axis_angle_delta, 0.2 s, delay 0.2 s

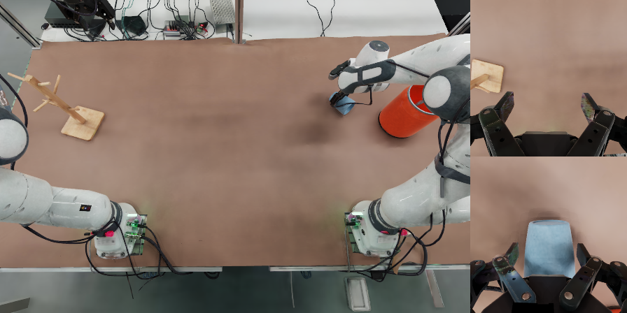R 564 -486 32, 0 1 -100, 61 -80 -1, 84. L 564 469 466, 4 -5 -100, -2 -100 5, 84. Camera -105 25 1037, 35 1 -94, -1 -100 -1

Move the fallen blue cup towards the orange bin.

right position: 0.0 -0.2 -1.0; rotation: -0.74 0.48 0.47 0.3; gripper: 8.0
